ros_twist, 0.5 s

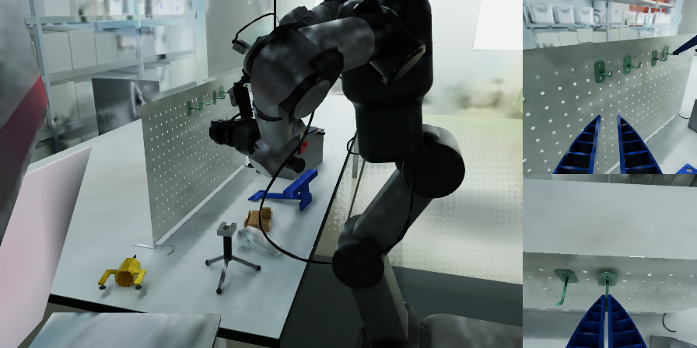R 463 -195 334, 78 0 -63, 5 -100 6, 3. L 394 108 298, 77 -64 -1, -64 -77 0, 18. Camera -49 1175 575, 27 -90 -34, -96 -29 0

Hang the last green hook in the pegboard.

right_twist: {linear: {x: 0.005, y: 0.001, z: -0.006}, angular: {x: 0.00, y: 0.00, z: -0.01}}
right_gripper: {position: 0.000}
left_twist: {linear: {x: 0.000, y: 0.000, z: 0.000}, angular: {x: 0.00, y: 0.00, z: 0.00}}
left_gripper: {position: 0.019}
